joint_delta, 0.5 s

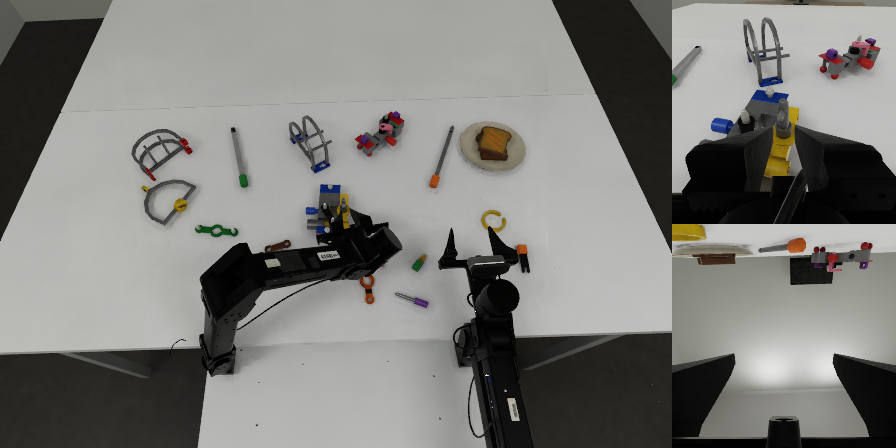R joints -3 1 1 3 -2 1, 239 -300 111, 100 2 7, -3 100 3, 88. L joints -62 110 72 -17 -63 129, 323 -14 81, 92 16 -35, 16 -99 -1, 21. Camera -170 9 908, 49 0 -87, -3 -100 -2

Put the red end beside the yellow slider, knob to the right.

L499497503495495492501
